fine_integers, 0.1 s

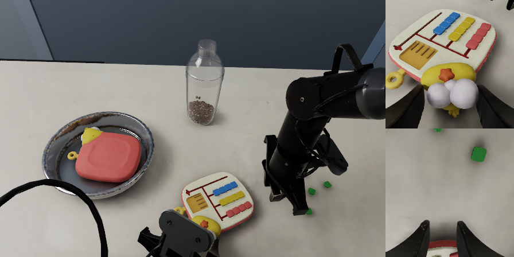R 273 -173 42, -2 1 -100, -99 -14 2, 25. L 179 -24 27, 73 -41 -55, -49 -87 1, 53. Camera 0 7 509, 68 -2 -73, 3 -100 4
27332,-17252,4227,23661,-20591,-333,2544,17864,-2402,2720,24930,-6405,13334,5324

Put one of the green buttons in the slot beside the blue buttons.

26513,-21088,4129,22757,-21752,-101,2614,17868,-2386,2712,24934,-6403,13328,1336
